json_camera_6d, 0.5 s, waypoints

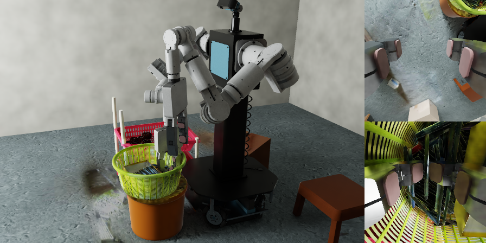R -72 294 1950, 0 94 34, -86 17 -48, 14. L -14 106 1460, 5 93 35, 40 -34 85, 102. Camera 1273, 0 -94 -34
{"right": {"position": [-0.072, 0.294, 1.950], "rotation": [0.509, 0.294, -0.809, -0.861, 0.171, -0.479], "gripper": 0.014}, "left": {"position": [-0.014, 0.106, 1.460], "rotation": [-0.916, -0.093, 0.390, 0.398, -0.343, 0.851], "gripper": 0.102}}

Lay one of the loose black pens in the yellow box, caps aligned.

{"right": {"position": [-0.071, 0.293, 1.951], "rotation": [0.508, 0.295, -0.809, -0.861, 0.173, -0.478], "gripper": 0.013}, "left": {"position": [-0.015, 0.105, 1.461], "rotation": [-0.916, -0.093, 0.391, 0.398, -0.344, 0.850], "gripper": 0.102}}
